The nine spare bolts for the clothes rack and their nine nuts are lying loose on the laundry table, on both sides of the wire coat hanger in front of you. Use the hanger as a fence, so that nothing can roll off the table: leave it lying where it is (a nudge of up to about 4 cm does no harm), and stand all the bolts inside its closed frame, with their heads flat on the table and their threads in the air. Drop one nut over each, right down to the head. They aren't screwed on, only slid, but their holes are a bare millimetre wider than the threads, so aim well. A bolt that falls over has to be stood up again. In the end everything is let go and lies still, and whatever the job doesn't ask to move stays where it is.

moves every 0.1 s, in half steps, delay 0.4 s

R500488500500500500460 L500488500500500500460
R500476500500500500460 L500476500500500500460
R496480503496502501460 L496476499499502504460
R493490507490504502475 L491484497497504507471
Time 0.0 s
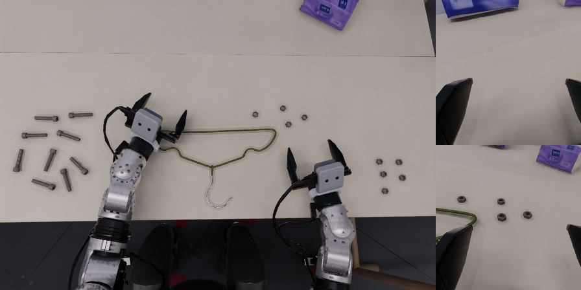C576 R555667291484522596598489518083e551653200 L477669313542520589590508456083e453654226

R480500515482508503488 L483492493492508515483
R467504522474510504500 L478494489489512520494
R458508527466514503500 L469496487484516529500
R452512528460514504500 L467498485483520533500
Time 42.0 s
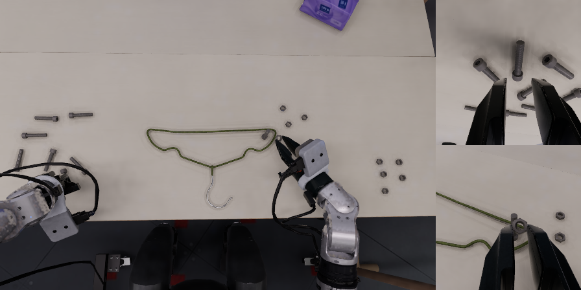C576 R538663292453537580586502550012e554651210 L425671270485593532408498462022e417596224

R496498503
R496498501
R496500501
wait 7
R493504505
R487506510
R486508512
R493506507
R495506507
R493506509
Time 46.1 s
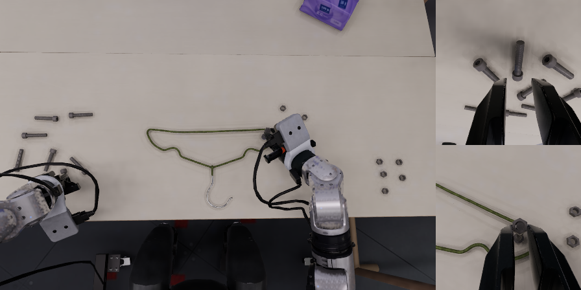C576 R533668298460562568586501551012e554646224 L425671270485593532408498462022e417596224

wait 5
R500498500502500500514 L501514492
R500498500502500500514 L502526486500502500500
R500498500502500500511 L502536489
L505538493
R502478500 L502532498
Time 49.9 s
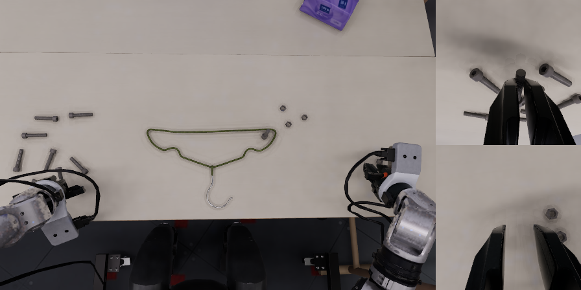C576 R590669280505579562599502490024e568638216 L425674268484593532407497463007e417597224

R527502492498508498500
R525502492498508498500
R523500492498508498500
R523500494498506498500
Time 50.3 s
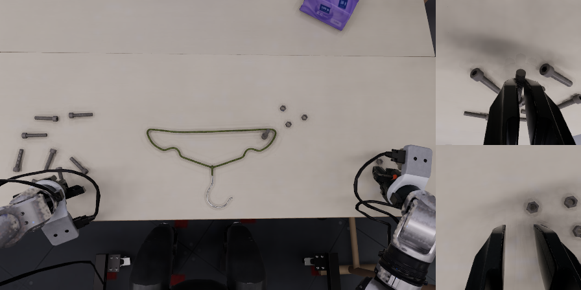C576 R595670278508580559599502484024e569637216 L425674268484593533407497463007e417597224

R523502494498506498500
R519504495
R512502496
R510498496
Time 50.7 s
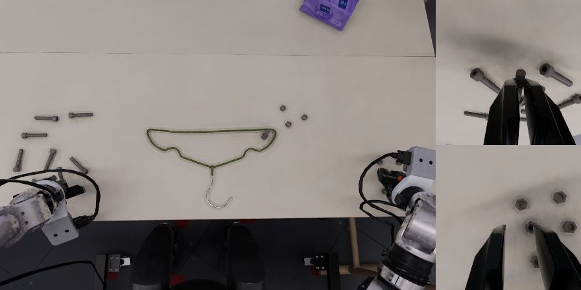C576 R598671277510581558598501480024e569637217 L425674268484593533407497463007e417597224

R508498497
R508498497
R506498497
R506498497
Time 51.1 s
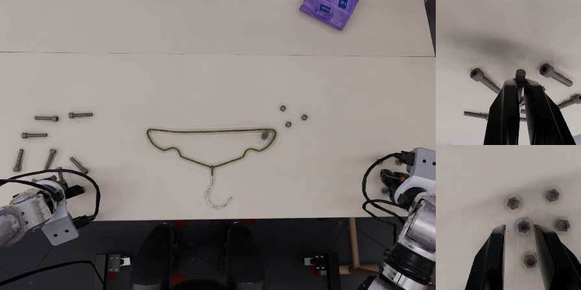C576 R600671277511581557598501479024e570636217 L425674268484593533407497463007e417597224

R506498497
R506498497
R506498497
R506498497
R506498497
R504500497
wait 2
L515492504497494492494
L528486508494490487494
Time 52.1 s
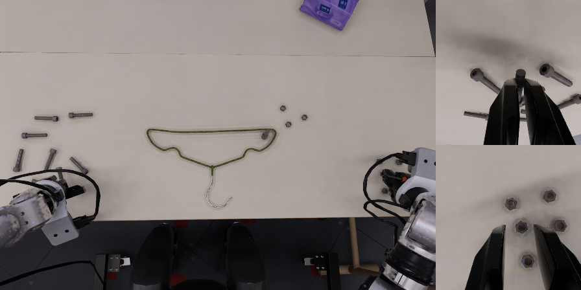C576 R600671277512581557598501479024e570636217 L425674268484593533407497463007e417597224

L551480512488484476494
L563478514485478470494
L570478517484474466494
L570478517484474466494
L570480517484474466494
L570482519484474466494
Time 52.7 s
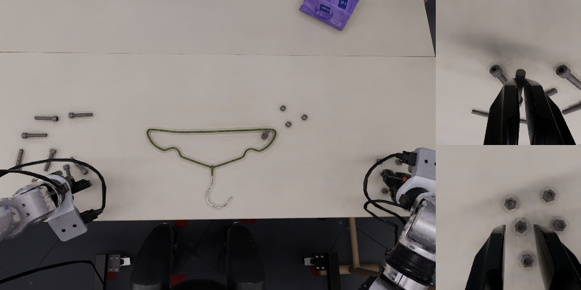C576 R600671277512581557598501478025e570636217 L431671270492596528410505457006e417598224

L570486521484474464494
L569486523484474466494
L569486523484474466494
L569484523486472466494
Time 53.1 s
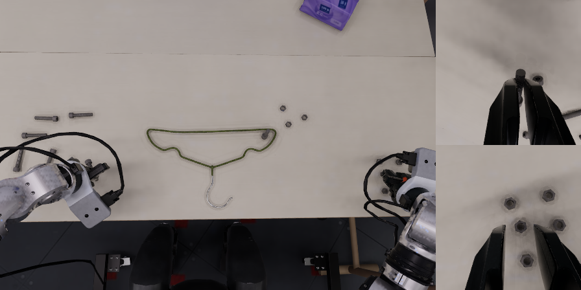C576 R600671277512581557598501478025e570636217 L444668273508598519420517443006e417605228

L569484523486472466494
L569484525486472466494
L571484525486474466494
L571482527486472466494
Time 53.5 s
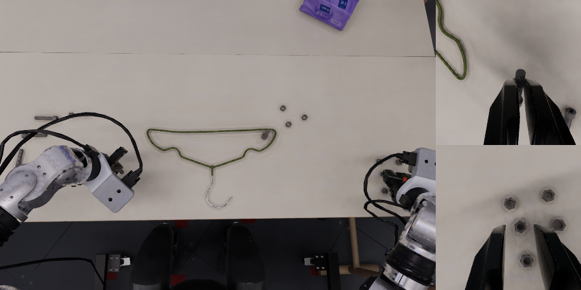C576 R600671277512581557598501478025e570636217 L457667276525596511434526430006e419612232

L571482527488472463494
L571480527488472463494
L572480529488474463494
L572478531488474465494
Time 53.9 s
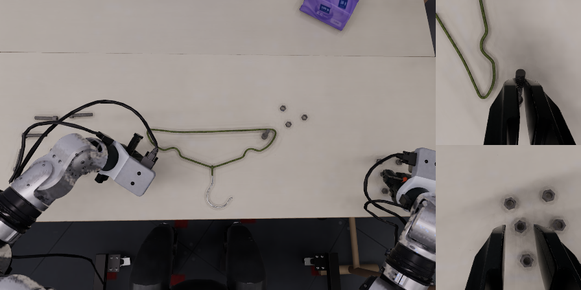C576 R600671277512581557598501478025e570636217 L469666280542590508452530418006e422619237

L572480531488474465494
L572482529488472463494e537542514
L572482529488472463494e540542512
L572480531488472463494
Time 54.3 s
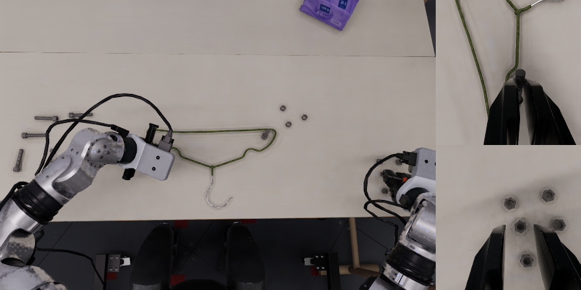C576 R600671277512581557598501478025e570636217 L481665283559581508472529409006e427625240

L568488530488474465494
L570492529488474463494
L570494529490474463494
L569498527488474463494
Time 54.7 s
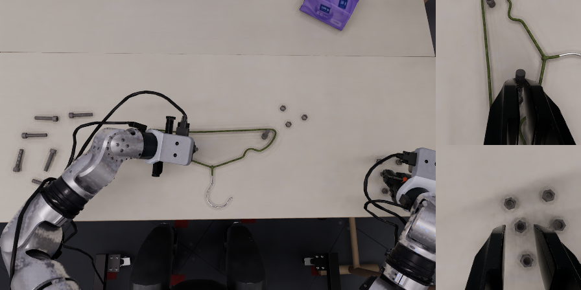C576 R600671277512581557598501478025e570636217 L494664287572568511492524403006e433632243

L546496521494482477494
L542494520495486479494
L539492518495486479494
L549492514494486475494
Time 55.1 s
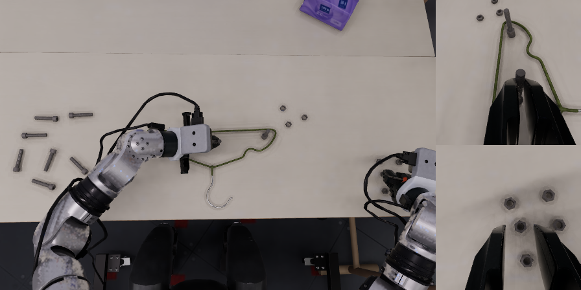C576 R600671277512581557598501478025e570636217 L506665291583553518512515402006e441639244

L532488513499490482494
L528490510500492486494
L526490508500494486494
L528490508500494486494
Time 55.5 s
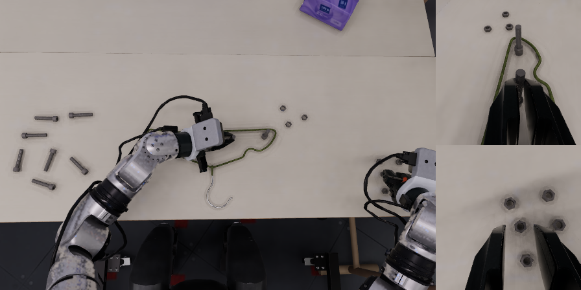C576 R601671277512581557598501478025e570636217 L514667294586545524524507403006e448643244

L526488508500496488494
L523488504500496488494
L523488504500498488494
L523486506502498488494
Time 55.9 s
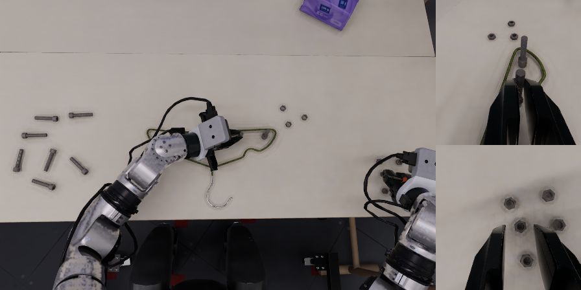C576 R601671277512581557598501478025e570636217 L517668295587540528530503405006e452645243

L521492505502498489494
L519484503505500491494
L514482502505500493494
L512482500503502495494
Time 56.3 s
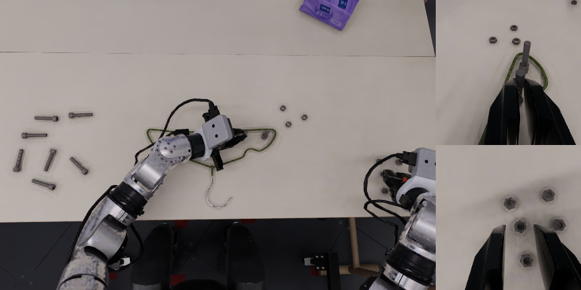C576 R601671277512581557598501478025e570636217 L520669296588536531533499406006e454645243

L512482500503502495494
L512482498503504495494
L512482498503504495494
L512482498505502495494
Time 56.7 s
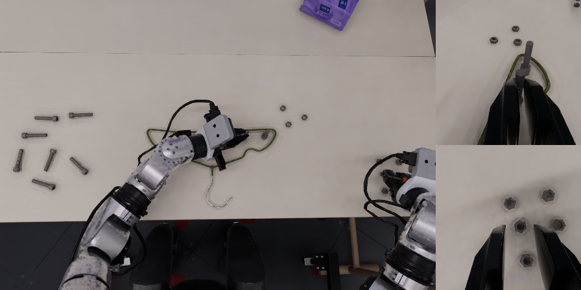C576 R601671277512581557598501478025e570636217 L521670297588535532535498406006e456646242

L512482500505502495494
L512480500505502495494
L514480498505504495494
L512480498505504495494
L512480498505504495494
L512480498505504495494
L512482500505502495494
L512482500505502495494
L512482500503502495494
L512482498503504495494
L512482498503504495494
L512482498503504495494
L512482500503502495494
L512482500505502495494
L512482500505502495494
L514482498505504495494
L512482498503504495494
L512482498504504497494
L518482499504502497494
L524482500503502495494
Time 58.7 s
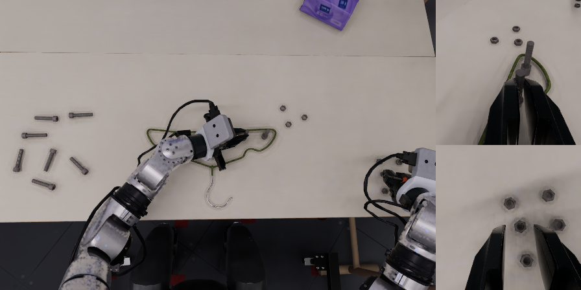C576 R601671277512581557598501478025e570636217 L521670297588535532535498406006e455646242

L530480499505504495494
L530482499505504495494
L524484500506504497494
L520482499506504497494
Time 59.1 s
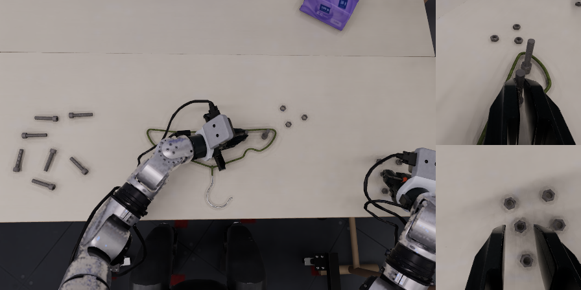C576 R601671277512581557598501478025e570636217 L521670297588535532535497407006e456646242

L516482499508504497494
L516482497508504497494
L516482497506504497494
L514482498506504497494
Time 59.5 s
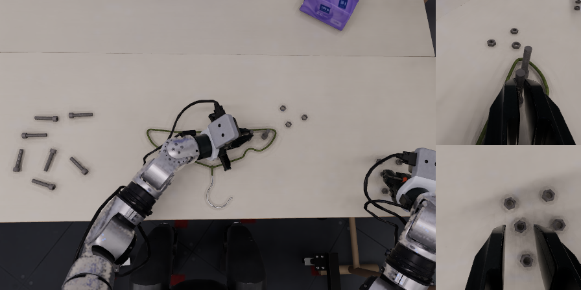C576 R601671277512581557598501478025e570636217 L523670297588535532535496407006e458646243

L514482498506504497494
L514482498506504497494
L514480498505504495494
L514480498505504495494
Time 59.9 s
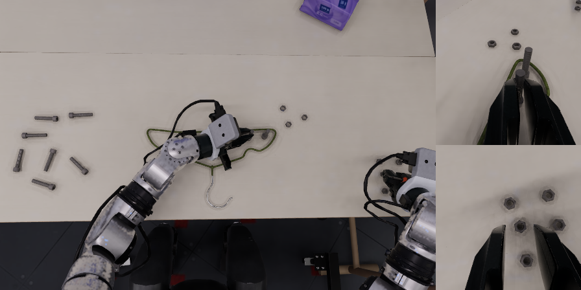C576 R601671277512581557598501478025e570636217 L523670297588534532536497407006e458646243

L514480498506504497494
L514482498506504497494
L514482498506504497494
L514480498506504497494
L514480498506504497494
L514480498506504497494
L516480497505504495494
L514480498505504495494
L512484498506504497494
L510484498506504497494
L510486498506504497494
L510486498506502497494
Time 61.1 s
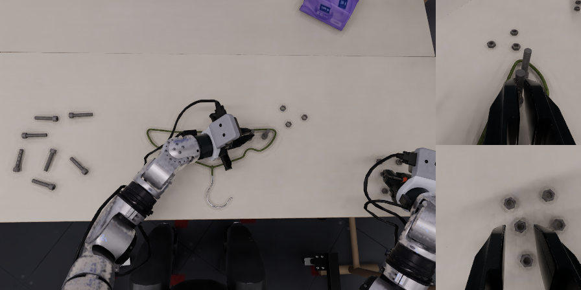C576 R601671277512581557598501478025e570636217 L524670297588534532535497407006e458646243

L510486500
L510488498
L510488498
L510488496
L510492496
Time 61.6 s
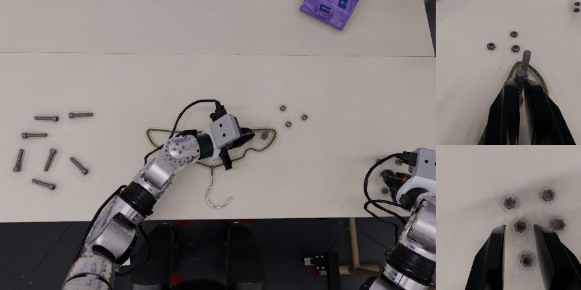C576 R601671277512581557598501478025e570636217 L524669297588534532535497406006e458646243

L510494496
L510498496
L508502497
L508504497
L505504495
L507500495
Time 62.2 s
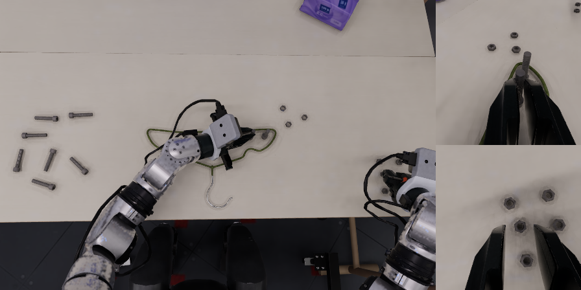C576 R601671277512581557598501478025e570636217 L524669297588533533535498406007e458646243

L509496494
L508494497
L508494497
L507494495
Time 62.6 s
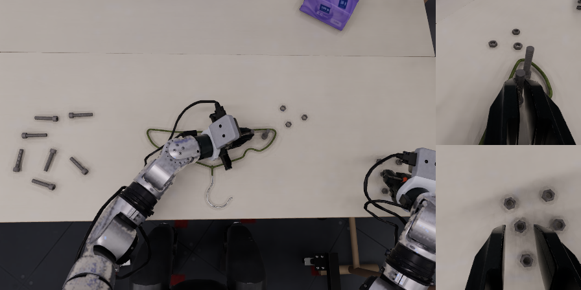C576 R601671277512581557598501478025e570636217 L524671297588533533536498407007e458646243

L508494497
L508494497
L508494497
L508494497
L508494497
L508494497
L506494497
L504496499
L504496499
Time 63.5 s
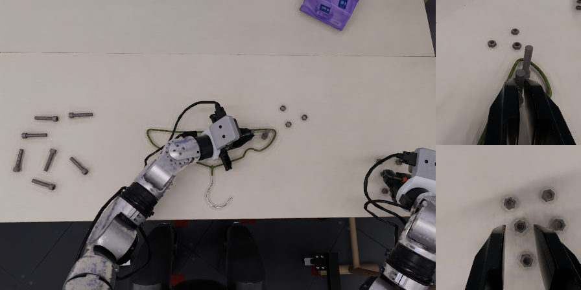C576 R601671277512581557598501478025e570636217 L524671297589533533535498407007e458646243

L504496499
L502496500
L502496500
L502496500
L502496500
L504496499
L504496499
L502496500
hold
L502496500
hold
hold
L502498500500502500516
L500498500500502500516
L500500500500500500513
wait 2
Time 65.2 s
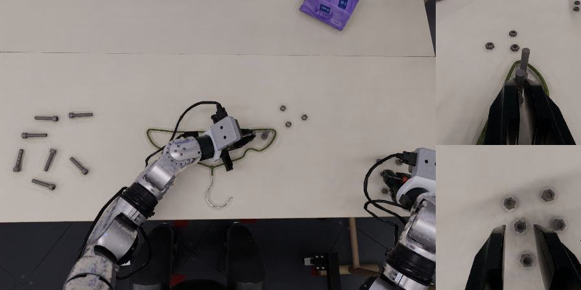C576 R601671277512581557598501478025e570636217 L525671297589532532535499406008e459646243

hold
hold
L500478500
L500454500
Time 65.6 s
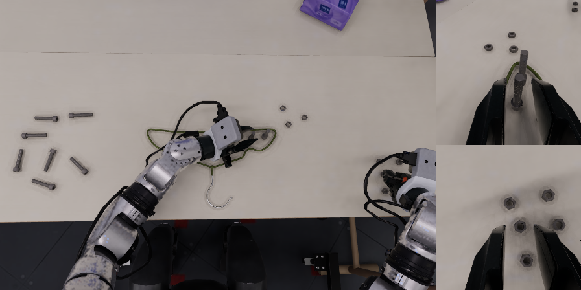C576 R601671277512581557598501478025e570636217 L525670296589532532534499406022e458646243

L490454500499500504500
L482464503497500505500
L466480503496500513500
L456488503495500517500
L439496502494502523500
L433500501494502527500
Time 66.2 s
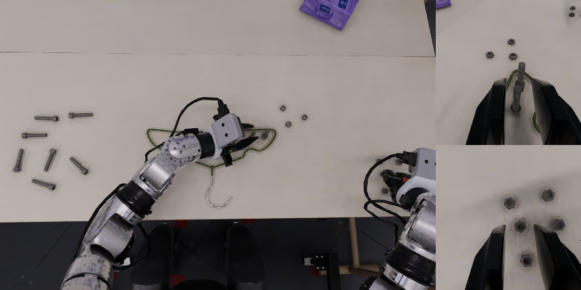C576 R601671277512581557598501478025e570636217 L524665296589534532534500406022e456645244

L425504502495502529500
L427504500493502530500
L425504500493502530500
L425504500493500532500
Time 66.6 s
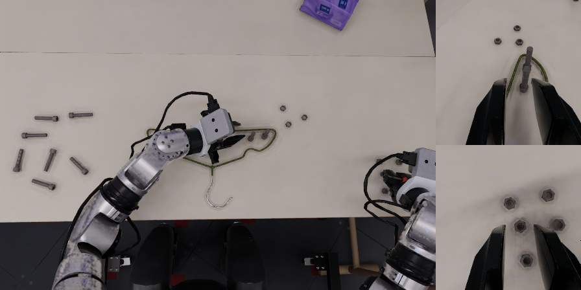C576 R601671277512581557598501478025e570636217 L516664297584545530533502406022e451642245

L423504502493500532500
L423504502493500532500
L419506503495500531500
L419506503495500531500
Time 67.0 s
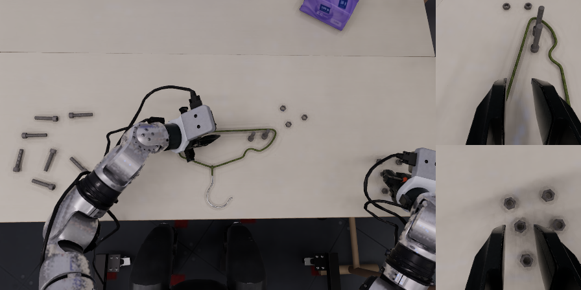C576 R601671277512581557598501478025e570636217 L503665296574561527531505405022e443637247

L418504505495500531500
L418502507495500531500
L416504507495498533500
L414506508495496533500
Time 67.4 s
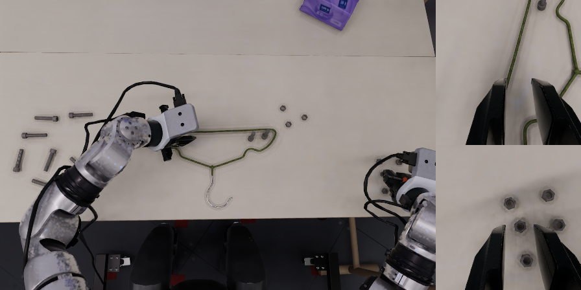C576 R601671277512581557598501478025e570636217 L490666296562575523527506404022e438631248

L412504508495496533500
L410504508495496533500
L410502508497498533500
L410502508497498533500
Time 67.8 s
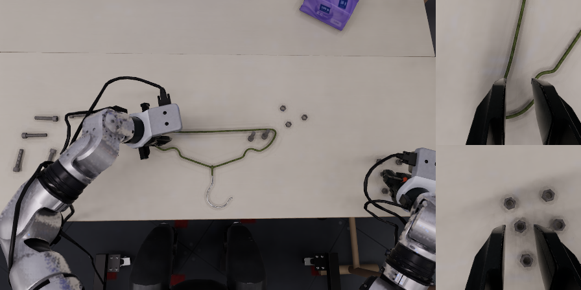C576 R601671277512581557598501478025e570636217 L478666295548586518523508403022e434625248

L410502508497498533500
L411502510497496533500
L408500509497496533500
L408500509497496533500
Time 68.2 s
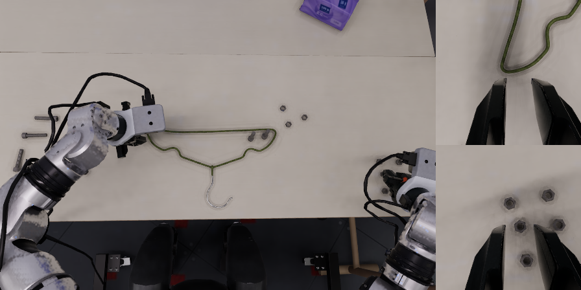C576 R601671277512581557598501478025e570636217 L464668295530594515520509402022e431620248

L406498509498498535500
L406498509498498535500
L404498507498496535500
L404498507498496535500
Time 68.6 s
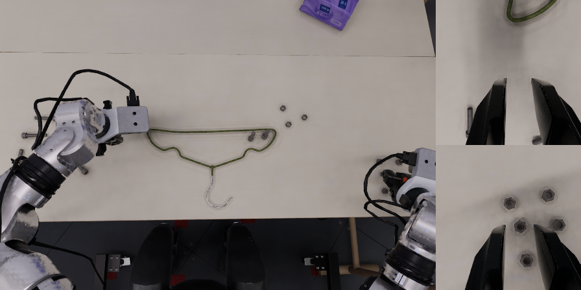C576 R601671277512581557598501478025e570636217 L452669295512599511516509402022e430617248

L404496507498496535500
L404496505498496535500
L404494505498496535500
L403494503499496535500
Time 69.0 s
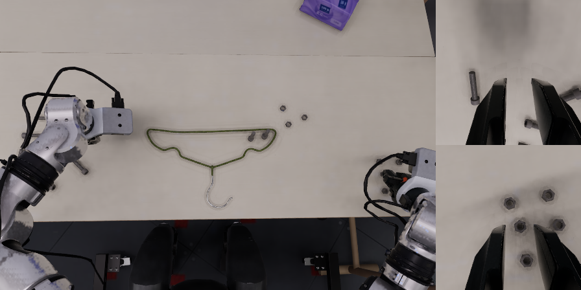C576 R601671277512581557598501478025e570636217 L439670295493599508512509401022e429615248

L430492503500494524500
L436492504502496522500
L436492504502494522500
L436492504502496522500
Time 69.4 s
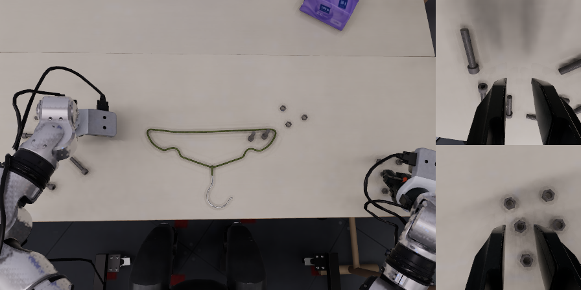C576 R601671277512581557598501478025e570636217 L426671296475597505508508401022e429615248

L450492504501494516500
L456490503502494514500
L458490503502494512500
L458490503502494512500
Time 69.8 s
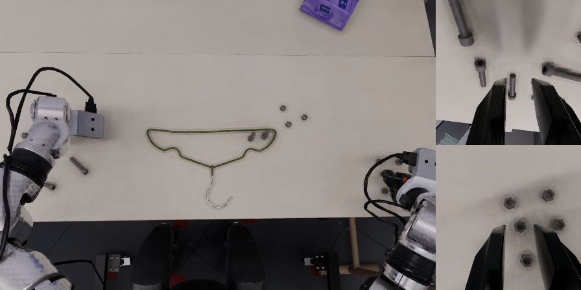C576 R601671277512581557598501478025e570636217 L417672296463593504506507400022e430615248

L460492500502494512500
L464490502502496512500
L464490502504496512500
L464492500502494512500
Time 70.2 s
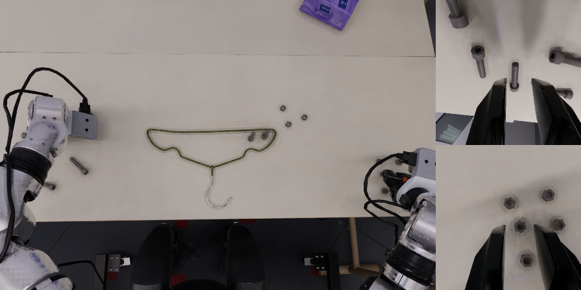C576 R601671277512581557598501478025e570636217 L413672296458590504505506400022e430616249

L467492499504494510500
L471492497501492508500
L475490498503492506500
L477492496503492504500
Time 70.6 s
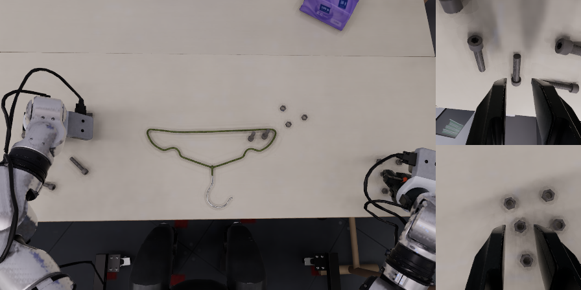C576 R601671277512581557598501478025e570636217 L410672296454588504503506400022e431616249

L479490497503494504500
L479490497503494504500
L479492497503494504500
L479490497503494504500
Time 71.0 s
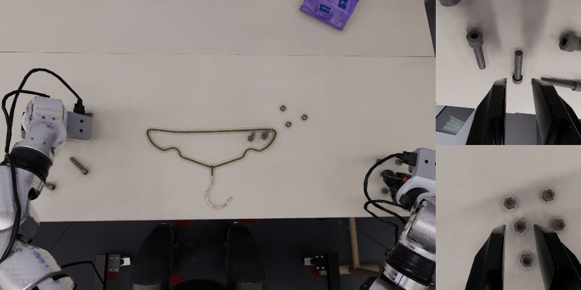C576 R601671277512581557598501478025e570636217 L409672297452588504503506400022e431617250

L479490497503494504500
L479492497503494504500
L479492497503492504500
L479492497503492504500
L481492495501492504500
L479490495501492504500
L479490497503494504500
L479490497503494504500
L481490497503494504500
L481490497503494504500
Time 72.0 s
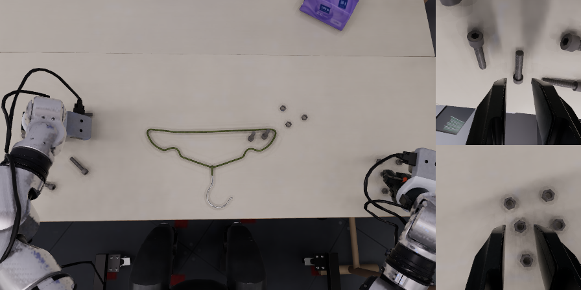C576 R601671277512581557598501478025e570636217 L409672297452588504503507400022e431617250

L479490497503492504500
L477490498503492504500
L479490497503492504500
L479490497503492504500
L481490497503494504500
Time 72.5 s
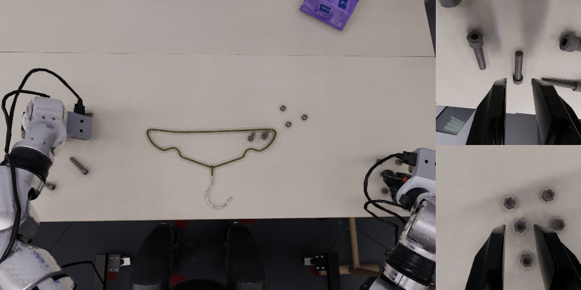C576 R601671277512581557598501478025e570636217 L409672297452588504503506400022e431617250

L481490497503494504500
L481490497503494504500
L479490497503492504500
L479490497503492504500
L481492497503492504500
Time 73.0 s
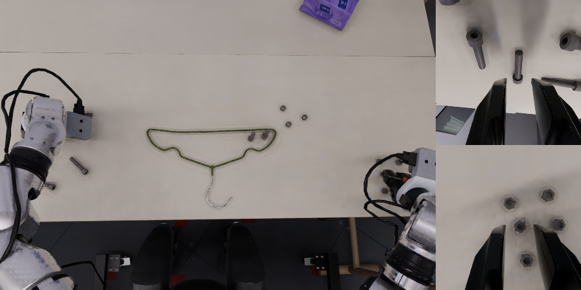C576 R601671277512581557598501478025e570636217 L409672297452588504503506400022e431617250

L484500499503494504500
L482506499502494502500
L482508501502494502500
L484508499500494502500
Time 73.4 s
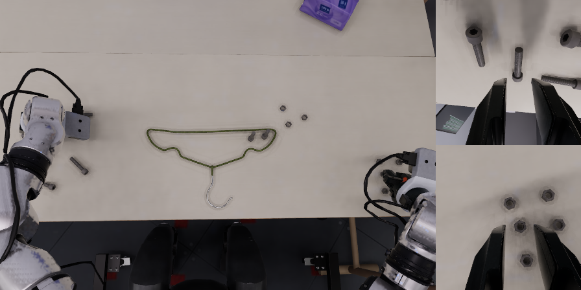C576 R601671277512581557598501478025e570636217 L408672296451587504503507400022e431617250

L486510498500492502500
L484508499500492502500
L483504497500494502500
L483500497
